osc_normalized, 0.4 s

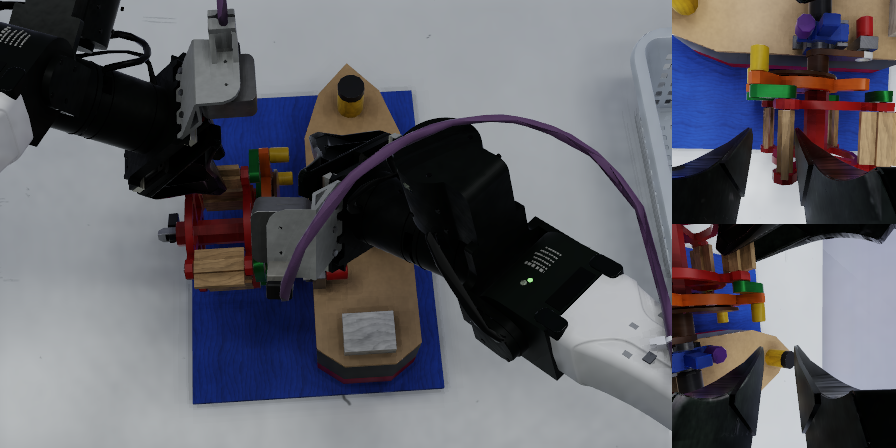R 329 19 196, 50 77 -40, 62 1 78, 25. L 337 111 158, 6 -75 -66, -99 -12 5, 32. Camera 4 4 860, 37 0 -93, 2 -100 1

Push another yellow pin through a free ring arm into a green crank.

[-0.101, -0.182, 0.018, 0.135, 0.098, -0.391, 0.28, 0.056, 0.004, -0.083, 0.000, 0.001, 0.001, 0.21]
